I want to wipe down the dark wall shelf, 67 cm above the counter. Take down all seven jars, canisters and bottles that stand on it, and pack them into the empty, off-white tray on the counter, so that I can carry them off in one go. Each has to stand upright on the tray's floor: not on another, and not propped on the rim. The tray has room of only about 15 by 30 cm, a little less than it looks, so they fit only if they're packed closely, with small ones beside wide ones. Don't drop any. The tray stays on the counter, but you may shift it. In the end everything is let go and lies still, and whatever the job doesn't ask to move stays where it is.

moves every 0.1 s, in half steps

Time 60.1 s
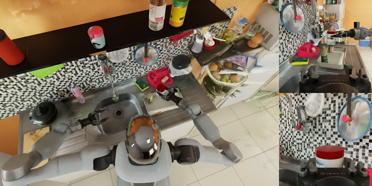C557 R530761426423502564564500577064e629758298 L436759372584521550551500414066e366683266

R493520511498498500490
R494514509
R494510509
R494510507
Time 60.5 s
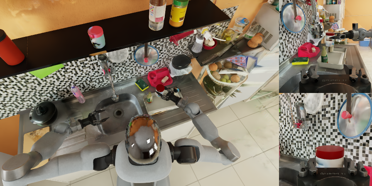C557 R529763428423502564564500577064e628760300 L436759372584521550551500414066e366683266

R495510505500498500490
R495510505
R495510505499498498490
R496506501
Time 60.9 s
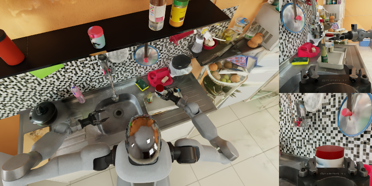C557 R528765429422504563563500578064e627762301 L436759372584521550551500414066e366683266

hold
Re494508499
Re494508499
hold
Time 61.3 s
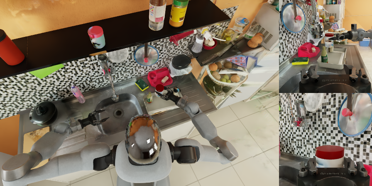C557 R528765430422504563563500578064e626762302 L436759372584521550551500414066e366683266

hold
hold
hold
hold
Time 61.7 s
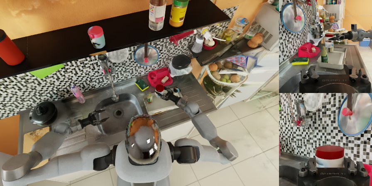C557 R528766429422504563563500578064e626763301 L436759372584521550551500414066e366683266

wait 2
R498524500
R496548501
R500570502
R501572502
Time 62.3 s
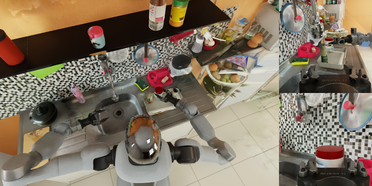C557 R527774429422504562562499578064e624766301 L436759372584521550551500414066e366683266

R503570503
R504560501e477530492
R504538501e483522494
R503528505
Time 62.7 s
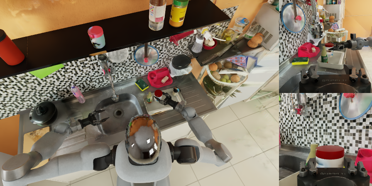C557 R527784429422504562562500578064e620771300 L436759372584521550551500414066e366683266

R502526507
R500530506
R502518507
R500514506
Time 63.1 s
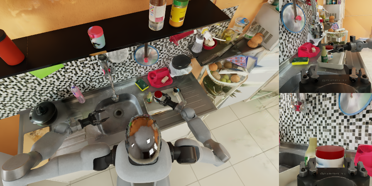C557 R528789430422504562563500578064e619772300 L436759372584521550551500414066e366683266

R500512506
R501512504
R500510506
R500510506
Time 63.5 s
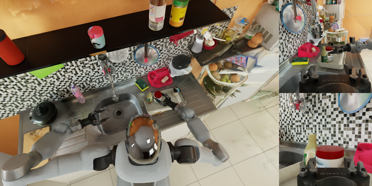C557 R527792430422504562563500578064e618773301 L436759372584521550551500414066e366683266

R501510504
R501506504
R501502504
hold
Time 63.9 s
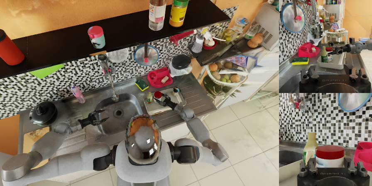C557 R527793431422504563563500578064e617774301 L436759372584521550551500414066e366683266

hold
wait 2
R500500500502500500514
R500500500500500500512
R500502500500500500510
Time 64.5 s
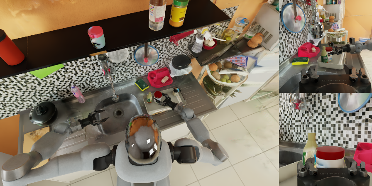C557 R527792431422503563563500578074e617774301 L436759372584521550551500414066e366683266

hold
hold
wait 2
R511478490
R519454482
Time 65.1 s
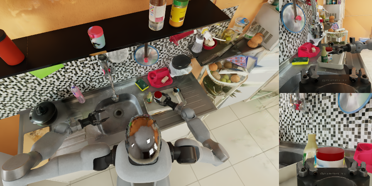C557 R529790430422503563563500578075e619772300 L436759372584521550551500414066e366683266

R530420470
R534402463498500500500
R523390456500500500500
R510386453e534444455
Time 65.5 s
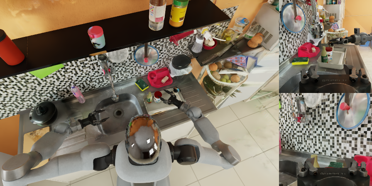C557 R535771423423503563563501578075e628760294 L436759372584521550551500414066e366683266

R494388449500502502500e523454456
R487384453
R473386450501500502508
R470386453502500500508
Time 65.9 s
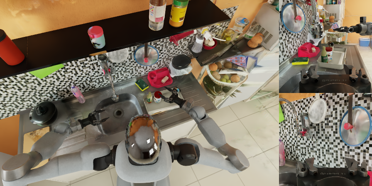C557 R533748415424502565565503576079e632752287 L436759372584521550551500414066e366683266

R464388456502500500511
R459386459502500500506e500500500
R454386462502500499508e503498519
R453380466503498497506
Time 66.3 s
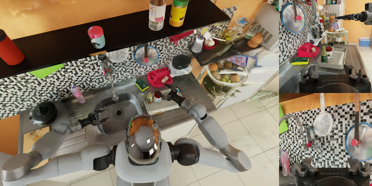C557 R525727408424502565565504575089e633747289 L436759372584521550551500414066e366683266

R448382470503496495505
R447384474504496493500
R442390477504496491500
R443392480506498491500
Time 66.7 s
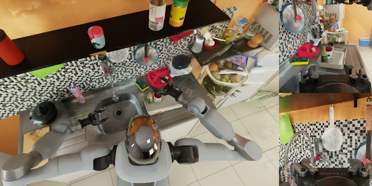C557 R515702404422502563563502577092e639722299 L436759372584521550551500414066e366683266

R444402486506502491500
R437410488504504493500
R425410485505502497500
R426410490
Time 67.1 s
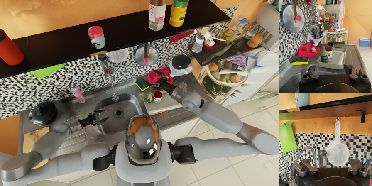C557 R502683401424502565565500576092e632679299 L436759372584521550551500414066e366683266

R425406494
R427402496502502499500
R426402498
R424402498500502498500
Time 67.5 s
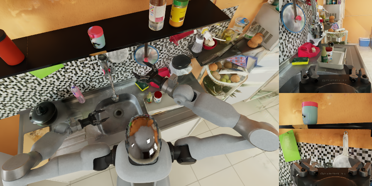C557 R487664400425502566566500575092e620659301 L436759372584521550551500414066e366683266

R426402500
R426400500e438442524
R425402502500502498500e441450531
R423402503
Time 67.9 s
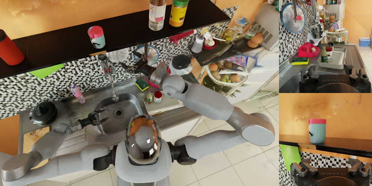C557 R473644400425503566566499575092e607647305 L436759372584521550551500414066e366683266

R420404505500502500500
R421410509
R430430516e443476556
R439446522e456488569
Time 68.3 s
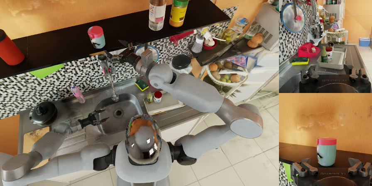C557 R458628402426503567567499574092e594639310 L436759372584521550551500414066e366683266

R465476516
R484492504
hold
R500504502
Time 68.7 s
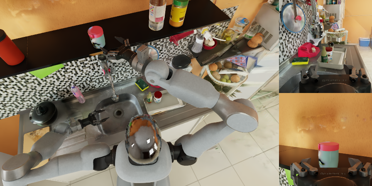C557 R455626403426503567567500574092e592639314 L436759372584521550551500414066e366683266

R500504502
R500504502
R500504502
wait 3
R484502516
R467504533
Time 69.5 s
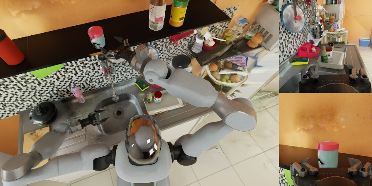C557 R453627405426504567567499574092e590639317 L436759372584521550551500414066e366683266

R454504542
R454502544e464506569
R453500546e466512578
R456502543
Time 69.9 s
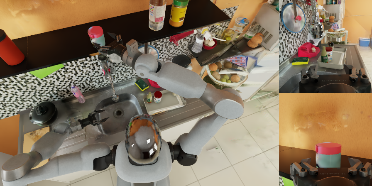C557 R444628414426504567567499574092e582639327 L436759372584521550551500414066e366683266

R471500526
R476498521
R476496521e483514543
R479498519e486520548
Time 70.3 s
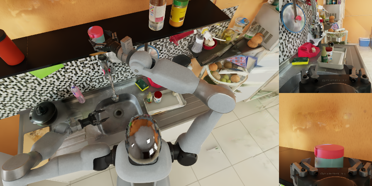C557 R439628419426503567567499574092e578640333 L436759372584521550551500414066e366683266

R489500510498500501460
R497498503498500501460
R500498500500500500468
R502498500500500500484
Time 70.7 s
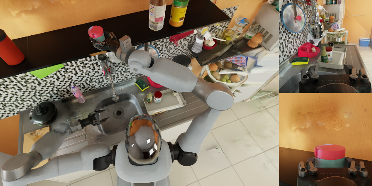C557 R438628419426504567567499574068e577641336 L436759372584521550551500414066e366683266

R500498500500500500484
R500498500500500500484
R500490500
R500482500
R500468498
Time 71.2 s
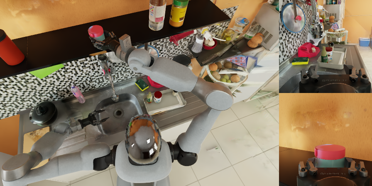C557 R438627420426505568568499574068e576641336 L436759372584521550551500414066e366683266

R501458496e499508514
R501468496e500508516
R500486500
R503496503
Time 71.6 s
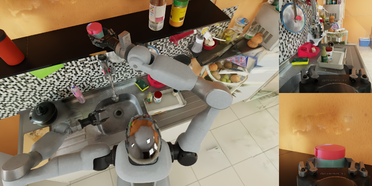C557 R438623419426504567567499574068e576642338 L436759372584521550551500414066e366683266

R504494501
R502494500
R502494500
R502494500
R502496500
hold
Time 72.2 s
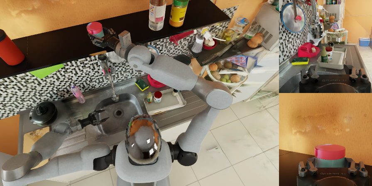C557 R438623419426504567567499574068e577642337 L436759372584521550551500414066e366683266

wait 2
R518494486
R534490469
R548488456500496498490
R549490451501494496490
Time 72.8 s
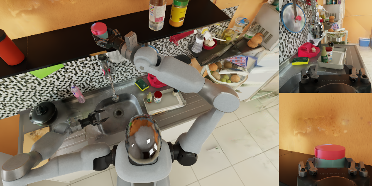C557 R446620414426504567567499574068e584643334 L436759372584521550551500414066e366683266

R557496454500492494490e562520484
R555500452500490494490e562524484
R558506459500490494490
R561514464500490492490
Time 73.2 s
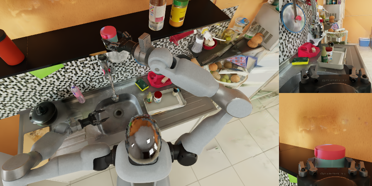C557 R458621406422508562562496578068e596647330 L436759372584521550551500414066e366683266

R560518466500488492490
R561522472500488490490
R559532478499490489490e550522463
R561536480498494493490e546518456
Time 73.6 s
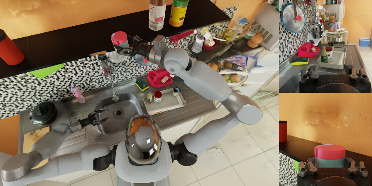C557 R470625401418513556556493583068e607653326 L436759372584521550551500414066e366683266

R559544486498502493490
R554550489495506495490
R548556491495508497490
R545560493494510499490e534518455
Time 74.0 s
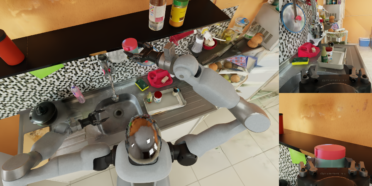C557 R481634400421516560560494580068e615658319 L436759372584521550551500414066e366683266

R541564494496508499490e532518452
R541562494498508500490
R542566498498508501490
R538566495498506501490
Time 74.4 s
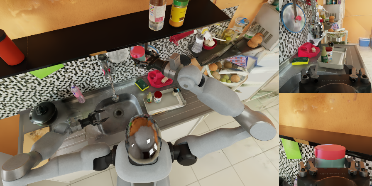C557 R490645400425516564565496576068e622664312 L436759372584521550551500414066e366683266

R536568495498504501490
R536566495500504502490e533542473
R536566495e532546473
R535566492500502502490
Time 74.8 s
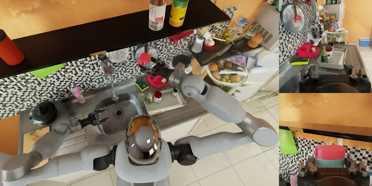C557 R498657400427515567567497574068e629674308 L436759372584521550551500414066e366683266

R534566494
R534568494500500502490
R534568496
R532570496500498502490
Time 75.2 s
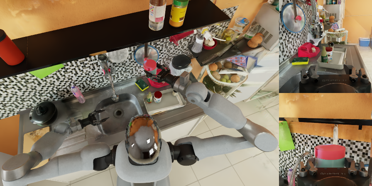C557 R506669400428513568568497573068e635687306 L436759372584521550551500414066e366683266

R532570496501498502490
R532572494
R531570493499498504490
R530570495
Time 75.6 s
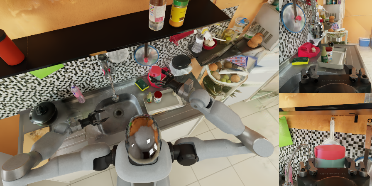C557 R514681400427510568568497573068e639704302 L436759372584521550551500414066e366683266

R528570495500498502490
R530570497
R528572497499498504490
R530570497
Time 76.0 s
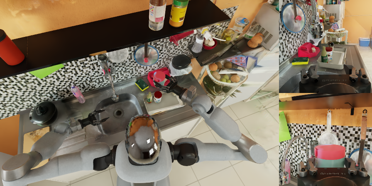C557 R521694401427508568568496573068e640722296 L436759372584521550551500414066e366683266

R528570497
R527568499499500504490
R525570500
R523568500
